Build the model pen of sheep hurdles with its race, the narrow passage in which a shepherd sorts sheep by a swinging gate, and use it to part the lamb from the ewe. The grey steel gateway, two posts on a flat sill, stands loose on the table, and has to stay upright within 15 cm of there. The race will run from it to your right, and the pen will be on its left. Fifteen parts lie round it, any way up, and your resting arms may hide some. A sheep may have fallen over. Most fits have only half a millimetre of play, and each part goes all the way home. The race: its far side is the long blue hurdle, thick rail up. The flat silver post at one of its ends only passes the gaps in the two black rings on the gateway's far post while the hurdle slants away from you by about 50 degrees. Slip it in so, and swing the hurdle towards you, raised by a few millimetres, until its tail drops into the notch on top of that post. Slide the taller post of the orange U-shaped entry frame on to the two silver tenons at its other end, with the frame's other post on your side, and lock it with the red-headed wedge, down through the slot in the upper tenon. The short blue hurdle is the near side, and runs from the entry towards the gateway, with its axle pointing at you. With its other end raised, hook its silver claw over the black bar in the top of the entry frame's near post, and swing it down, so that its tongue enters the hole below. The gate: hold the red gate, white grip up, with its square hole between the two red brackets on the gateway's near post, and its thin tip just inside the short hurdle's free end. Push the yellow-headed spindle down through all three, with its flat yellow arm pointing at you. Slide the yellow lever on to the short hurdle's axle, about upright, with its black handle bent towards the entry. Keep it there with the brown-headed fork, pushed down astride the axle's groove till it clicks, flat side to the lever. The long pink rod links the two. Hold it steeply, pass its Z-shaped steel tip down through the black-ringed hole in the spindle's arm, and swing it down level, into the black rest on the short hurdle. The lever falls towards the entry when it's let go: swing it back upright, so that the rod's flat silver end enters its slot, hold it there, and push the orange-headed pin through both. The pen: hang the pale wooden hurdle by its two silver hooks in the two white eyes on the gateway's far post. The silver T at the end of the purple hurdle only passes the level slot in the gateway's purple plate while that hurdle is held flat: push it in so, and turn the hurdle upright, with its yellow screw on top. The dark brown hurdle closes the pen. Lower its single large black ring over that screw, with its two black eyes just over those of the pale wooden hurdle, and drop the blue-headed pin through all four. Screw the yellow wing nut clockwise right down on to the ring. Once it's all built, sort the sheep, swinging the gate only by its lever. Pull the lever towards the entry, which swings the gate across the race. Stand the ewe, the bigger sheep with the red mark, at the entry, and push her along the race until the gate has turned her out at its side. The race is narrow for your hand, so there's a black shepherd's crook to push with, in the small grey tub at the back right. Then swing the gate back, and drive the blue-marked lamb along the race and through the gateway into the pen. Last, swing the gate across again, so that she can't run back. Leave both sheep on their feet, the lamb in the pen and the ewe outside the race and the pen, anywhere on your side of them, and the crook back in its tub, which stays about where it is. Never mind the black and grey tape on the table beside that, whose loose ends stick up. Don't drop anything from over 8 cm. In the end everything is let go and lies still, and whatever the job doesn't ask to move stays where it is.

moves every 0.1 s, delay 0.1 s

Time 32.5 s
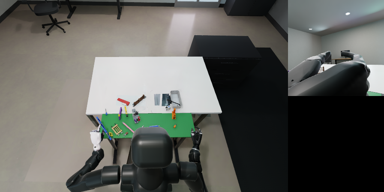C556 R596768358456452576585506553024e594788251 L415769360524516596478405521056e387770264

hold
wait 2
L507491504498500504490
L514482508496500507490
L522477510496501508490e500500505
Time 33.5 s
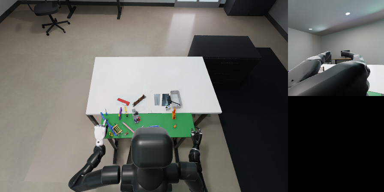C556 R596768358456452576585506553024e594788251 L425760366521530593496405531056e390775265

L526489512496500507490
L529489514496501507490
L532490515495501507490
L534490516495502509490e523518534
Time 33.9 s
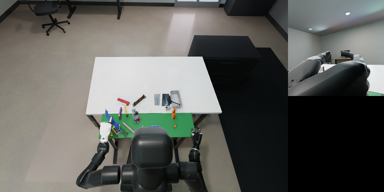C556 R596768358456452576585506553024e594788251 L434759370518540590507408540056e397782269

L535489516495502509490
L538492518495502510490
L543494519494503511490e529511548
L550497522492504513490e540512554
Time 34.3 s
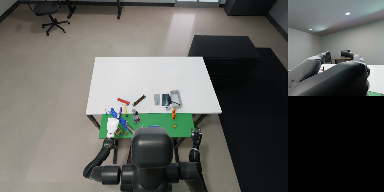C556 R596768358456452576585506553024e594788251 L445759376510552585521416550056e404787283

L555499524491504514490
L560502527491504515490
L563504528491504517490e557498559
L564509528490504517490e562496552
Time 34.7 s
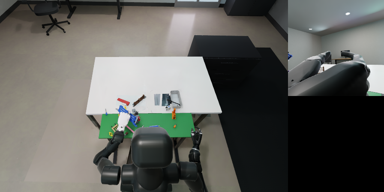C556 R596768358456452576585506553024e594788251 L464763386495568573542434563056e420789305

L565512527489504516490
L564517526489505516490
L561518525490504517490
L558524523490504517490
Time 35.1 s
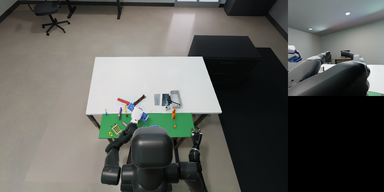C556 R596768358456452576585506553024e594788251 L485772397479576561557458571056e439786322

L558528522490504516490e555484522
L555531521490504515490e554484517
L556534519490504514490
L548533516492503512490
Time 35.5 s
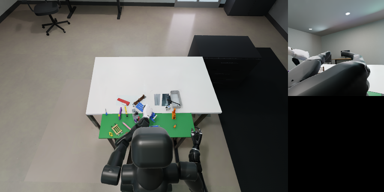C556 R596768358456452576585506553024e594788251 L503786406463579549565484574056e457780330

L541532513494503511490
L531531510495502508490
L526529508496501506490
L515523503498501504490
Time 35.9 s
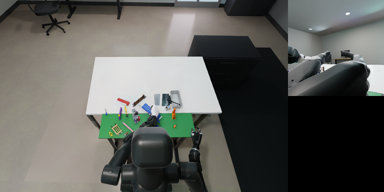C556 R596768358456452576585506553025e594788251 L515798411455578543568498573056e470775333

L508517499e506496501
L504509499e500498502
L501503500
hold
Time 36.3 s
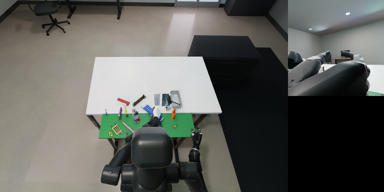C556 R596768358456452576585506553025e594788251 L519806411452577542568502573056e475773333

hold
hold
hold
hold
hold
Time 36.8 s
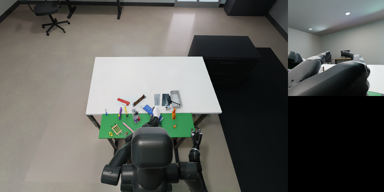C556 R596768358456452576585506553025e594788251 L519806411452577542568502573056e475773334

hold
L499501501
L499501502501500500490
L499502502
L501502500
L501503499
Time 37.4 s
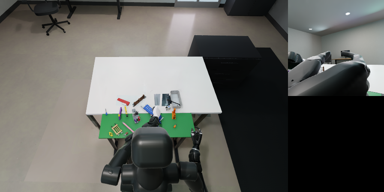C556 R596768358456452576585506553025e594788251 L519806412453577543569501573056e475772334

L501503500
L501503499
L501503499
L501503499
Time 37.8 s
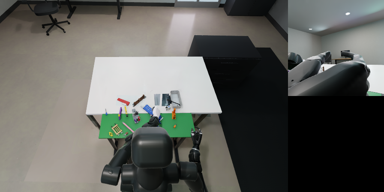C556 R596768358456452576585506553025e594788251 L518807412452577543568502573056e475772334

L501503499e498499502
L501502499e498498502
hold
L498501500
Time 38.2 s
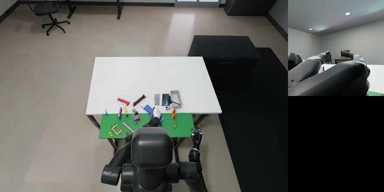C556 R596768358456452576585506553025e594788251 L520807412453577544569501573056e475772334

L498502500
L498502500
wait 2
L499501500500500500519
L499501500500500500519
L500500500500500500515
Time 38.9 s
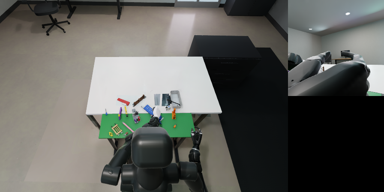C556 R596768358456452576585506553025e594788251 L519807412453576544569501573058e475772334

hold
hold
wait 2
L502493497
L503486495500500501500
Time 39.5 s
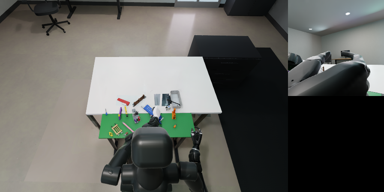C556 R596768358456452576585506553025e594788251 L519807412452576543568501573063e474772334

L506481494
L508479495
L506486498
L503493500
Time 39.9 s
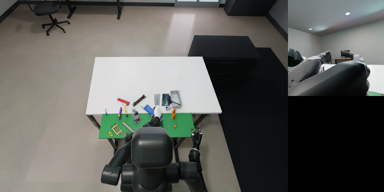C556 R596768358456452576585506553025e594788251 L520802410452576543568502573063e474771335

L501498500
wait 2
L500499500497500497500
L500498501495501494500
L498496503494500492500
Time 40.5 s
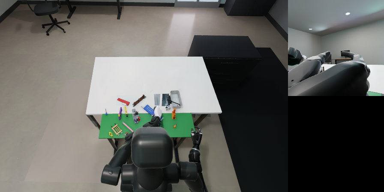C556 R596768358456452576585506553025e594788251 L522801409454579542569502572063e474771335

L496496505494499493500
L495495505493500491500
L496495504491500489500e488492510
L494495506489499487500e486490511
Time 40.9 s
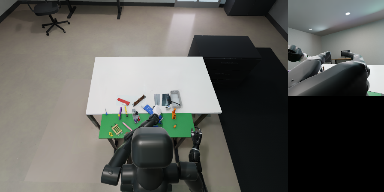C556 R596768358456452576585506553025e594788251 L522801409465588532570502572063e472769337

L492493509489499487500
L491491510487499485500
L491493509485499483500
L491493509487498484500
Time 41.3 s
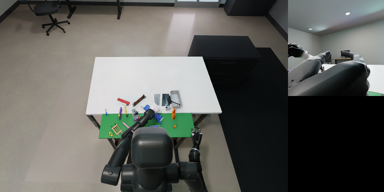C556 R596768358456452576585506553025e594788251 L521799410482597517570501571063e468766340

L492493508488498486500
L494495506490499488500
L494495507491499490500e490486510
L495496506492499491500e490485510
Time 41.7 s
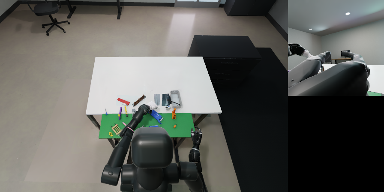C556 R596768358456452576585506553025e594788251 L520798411505600497569499572063e465762343

L492495508494499493500
L495504505496500496500
L498512501
L500510499
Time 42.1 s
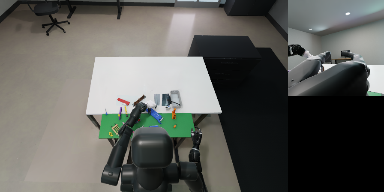C556 R596768358456452576585506553025e594788251 L518798413513599489569498572063e463758346

L501505499
L501502499
hold
hold
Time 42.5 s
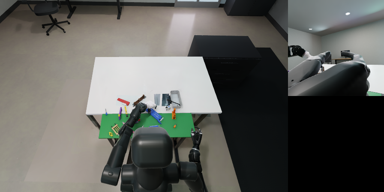C556 R596768358456452576585506553025e594788251 L518799413514598489569498572063e463758346

L500505500
L500507500
L500508499
L500508499
L501509499
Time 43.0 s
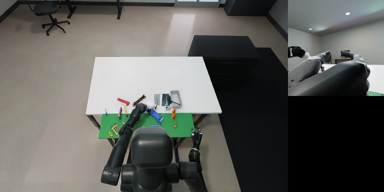C556 R596768358456452576585506553025e594788251 L519801413515598489569498573063e464759346

L500508499
L501507498e496499501
L501508499e496498502
L497507501
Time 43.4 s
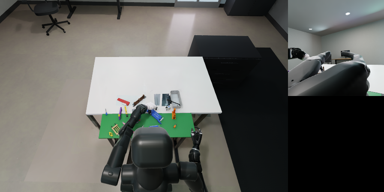C556 R596768358456452576585506553025e594788251 L520804412515598488570498572063e464759345

L496506503
L498505502
L499505500
L500504500
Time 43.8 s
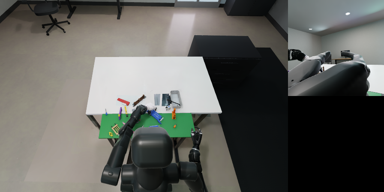C556 R596768358456452576585506553025e594788251 L519807412514598489569499572063e464759345

L500504500
L500503500
L500502500501501501500
hold
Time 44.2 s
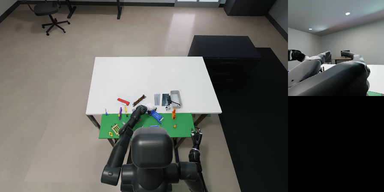C556 R596768358456452576585506553025e594788251 L519808412514598489569498573063e464759345

Le497496502
Le497496502
L498500502
L500500500
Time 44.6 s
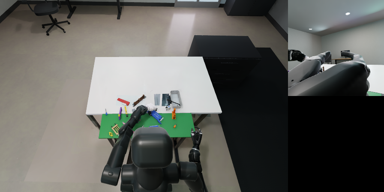C556 R596768358456452576585506553025e594788251 L520808412514598489570498571063e464759346

L500500500
hold
hold
L501500499500501500500
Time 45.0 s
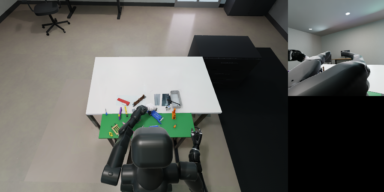C556 R596768358456452576585506553025e594788251 L520808412514599489570498572063e464758346

L502501499
L501502499
L501503500
L500502500
L500500500
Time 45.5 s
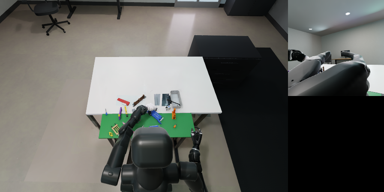C556 R596768358456452576585506553025e594788251 L520808412513599490570498571063e464758346

hold
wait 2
L500501500
L500502500
L499502500
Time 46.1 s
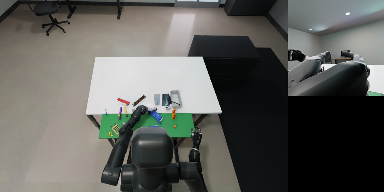C556 R596768358456452576585506553025e594788251 L520808412513599490570498571063e464758346

L499503500501500501500
L499503500
L500500500
hold
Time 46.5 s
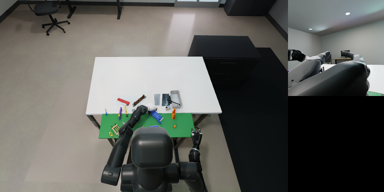C556 R596768358456452576585506553025e594788251 L520808412513599490571498571063e464758346

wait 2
L500501500
L499502500
L499503500
L499504500
L499503500
L499503500
L500500500
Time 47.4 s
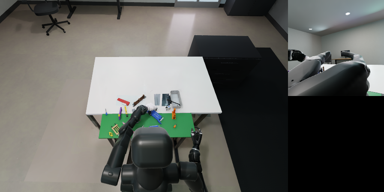C556 R596768358456452576585506553025e594788251 L520808413513599491571497571064e464758346

hold
hold
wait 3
L500500500500500500460
L500500500500500500460
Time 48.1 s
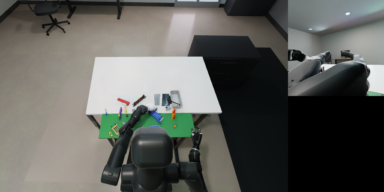C556 R596768358456452576585506553025e594788251 L520808413513599490571498571064e464757346

L500500500500500500460
L500500500500500499460
L500500500500500499460
hold
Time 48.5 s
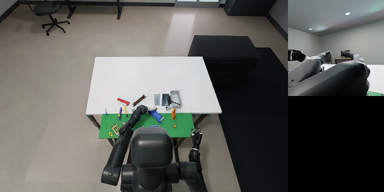C556 R596768358456452576585506553025e594788251 L520808413513599490570498571055e464757346

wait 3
R485491509504493499500 L499492500
R470482517508485497500 L498484501
R457474522511481494500 L504471499500503502490
R453471522512480493500e493514537 L511460499501507503490
R446469517513479492500e487515538 L519447490502513507490
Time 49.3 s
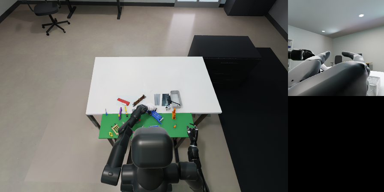C556 R587764362443449565575499566025e596788257 L519806411510599488571501570055e463757346

R446468514513480494500 L522440481501518511490
R442468508514479493500 L517444472499520514490e509459513
R439468503515478491500e492507542 L509452467498519517490e508458512
R439469497515478490500e489506541 L492464467497516521490
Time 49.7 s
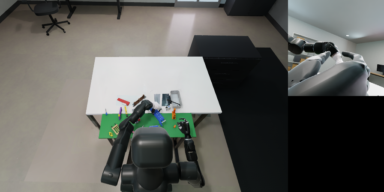C556 R562752366420449532548477584025e593793272 L525787400491598481584518551055e465745351

R441470494514480490500 L481471468496512522490
R441472486515479489500 L475477469494509521490
R441474481517478488500 L473480469493508521490e489447509
R444478476518479488500e488499540 L467481479497506521490
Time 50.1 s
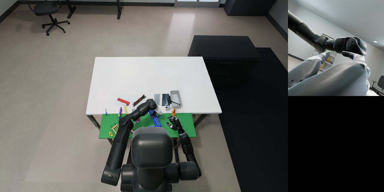C556 R539742362409459498518456588025e591793286 L520780384461588473583546531055e465734353

R446480472518480487500e485498539 L465479489500504520490
R451484469518481488500 L472481491499502515490
R453488467518481487500 L476484492499502513490
R458494467518482486500 L487488497500501507490
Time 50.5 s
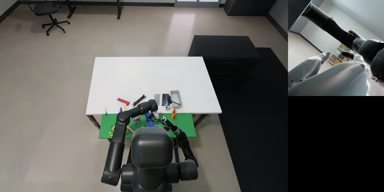C556 R519737350408480466485437576025e587792300 L509775376441575470572566523055e463718355

R461497465519482485500 L495492502502500503490
R466502465519483484500e488489535 L499495502e503481498
R469505465520484484500e485489534 L499496501e503480497
R472508468520485485500 L498494504503501501490
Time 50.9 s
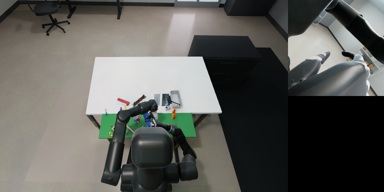C556 R506738338416507446458428555025e585788311 L507774375438572469569569522055e463713355

R475511469520485485500 L500493503
R480515472520485484500 L501498501
R483518474520486484500 Le506482496
R487520478521487484500 Le508480496
